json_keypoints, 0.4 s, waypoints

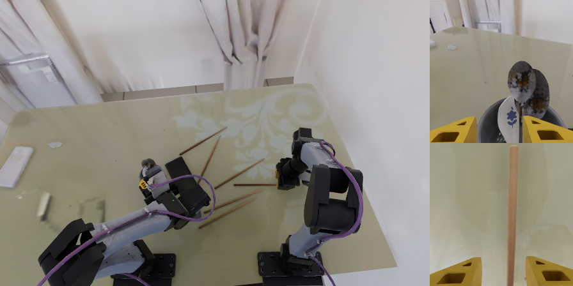R 270 -230 26, 0 25 -97, -100 3 1, 26. L 233 205 152, 76 62 -18, 62 -78 -8, 27. Camera -93 -16 915, 51 2 -86, -1 -100 -2
{"right": {"points": [269.8, -260.0, 142.3, 292.6, -230.9, 25.9, 247.1, -229.7, 26.2]}, "left": {"points": [142.0, 130.8, 174.4, 248.1, 186.9, 150.5, 218.6, 223.9, 154.1]}}

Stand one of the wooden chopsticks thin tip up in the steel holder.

{"right": {"points": [265.2, -258.4, 126.6, 287.6, -229.6, 10.0, 241.6, -228.8, 10.5]}, "left": {"points": [142.1, 130.7, 174.4, 248.3, 186.5, 150.4, 218.4, 224.2, 154.2]}}
